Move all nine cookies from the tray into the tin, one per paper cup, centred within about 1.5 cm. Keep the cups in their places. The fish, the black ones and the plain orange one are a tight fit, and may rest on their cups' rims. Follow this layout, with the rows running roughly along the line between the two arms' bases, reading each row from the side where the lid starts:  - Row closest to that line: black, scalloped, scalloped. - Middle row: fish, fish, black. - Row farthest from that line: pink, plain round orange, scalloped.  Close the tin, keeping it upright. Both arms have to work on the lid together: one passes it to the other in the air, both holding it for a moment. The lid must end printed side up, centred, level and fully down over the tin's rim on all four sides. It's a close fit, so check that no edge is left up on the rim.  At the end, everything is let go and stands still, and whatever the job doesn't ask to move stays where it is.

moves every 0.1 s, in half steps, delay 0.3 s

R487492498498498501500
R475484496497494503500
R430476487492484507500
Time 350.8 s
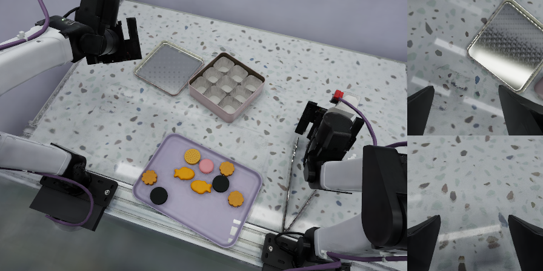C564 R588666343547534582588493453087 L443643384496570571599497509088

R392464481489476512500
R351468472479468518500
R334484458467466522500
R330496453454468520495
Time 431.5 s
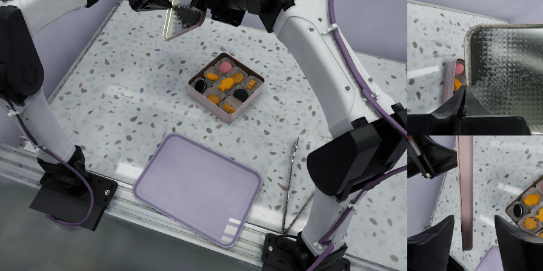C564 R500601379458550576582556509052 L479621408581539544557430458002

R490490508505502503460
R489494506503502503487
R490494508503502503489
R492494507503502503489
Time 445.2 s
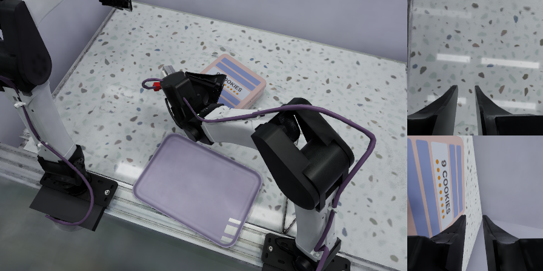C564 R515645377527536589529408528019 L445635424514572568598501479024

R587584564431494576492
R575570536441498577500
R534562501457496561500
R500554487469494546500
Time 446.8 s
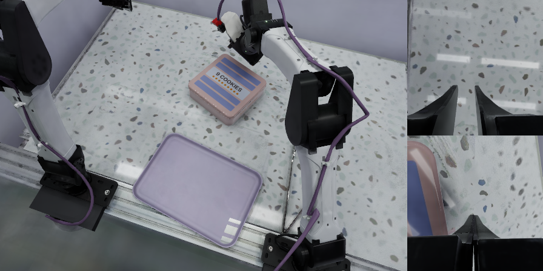C564 R538664401494580559566459563000 L445635424514572568598501479024

R504494505
R503498503
R503498503
hold
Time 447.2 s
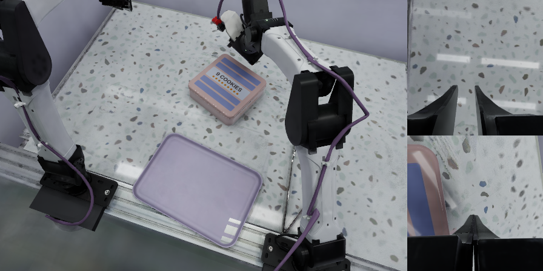C564 R538663401493580559566459563000 L445635424514572568598501479024

R504502499
R504504499
R504504499
R504504499
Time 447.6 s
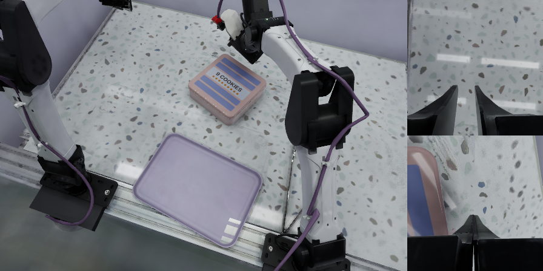C564 R538662402493580560567459562000 L445635424514572568598501479024

R504504499
R504504499
R504502499
R504502499
R504502499
R497492492
R491482486497500499500
R464474455491500497500
R437466424482500497500
R410466395478502497500
R383462372474500498500
R396470379478500499500
R419484396483502499500
R461496429489506497500
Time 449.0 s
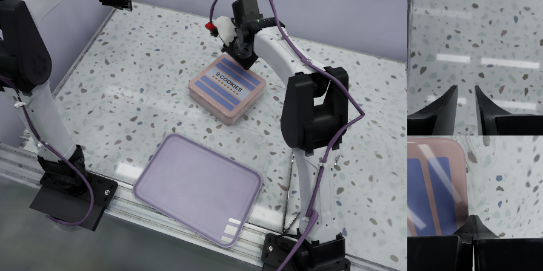C564 R528664391495586550565465567000 L445635424514572568598501479024

R485500456493508498500
R497502472496506499500
R500510475496504499500
R500514475496502499500
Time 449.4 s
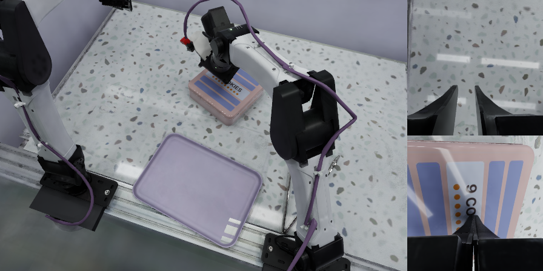C564 R518664381495589545564469570000 L445635424514572568598501479024

R498520475494502500500
R500522475491502499500
R500524475491502499500
R500508475491502497500
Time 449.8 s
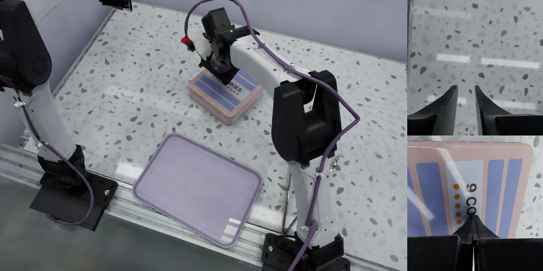C564 R518664381494588547565468569000 L445635424514572568598501479024

R500494475491502497500
R512478479491506497514
R525462481489510497505
R571448491491524497515
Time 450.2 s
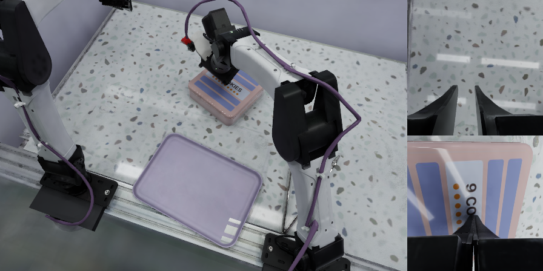C564 R518664381494588547565468568000 L445635424514572568598501479024

R610438501493536498507
R649434505493548498532
R664424504496554499522
R639424500500548500523
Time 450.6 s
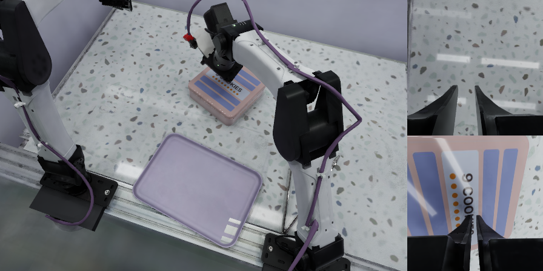C564 R524660380498590543570470565015 L445635424514572568598501479024

R611434492502540499509
R571452485499526498506
R544458485499518498500
R518460490504510499500
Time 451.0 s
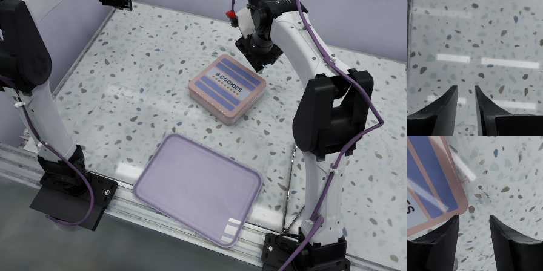C564 R550652383509590542585471545045 L445635424514572568598501479024

R506466494504506499500
R503474491
R503472491
R502472493
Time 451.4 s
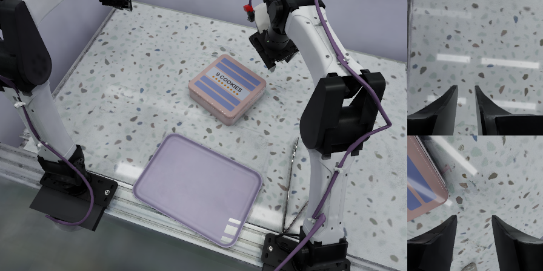C564 R554650382512591541587471540045 L445635424514572568598501479024

R502474493
R503472495
R501472497
R498474501
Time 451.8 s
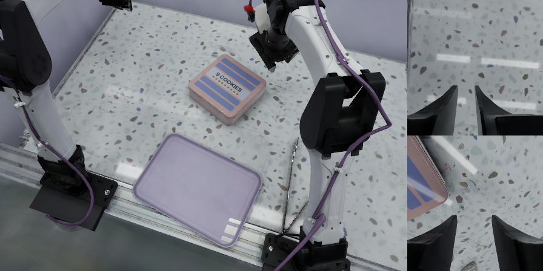C564 R554651381513591539587471540045 L445635424514572568598501479024

R498476501
R497482503
R499492503
hold
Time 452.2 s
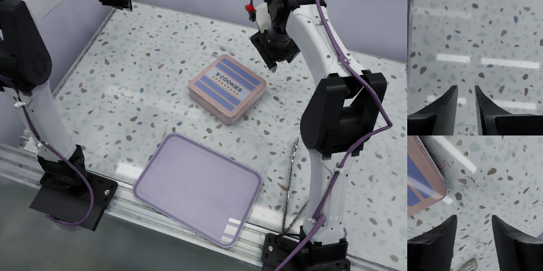C564 R555648381513591540587470538045 L445635424514572568598501479024

R500506500
R500508500
R500508500
R498506501
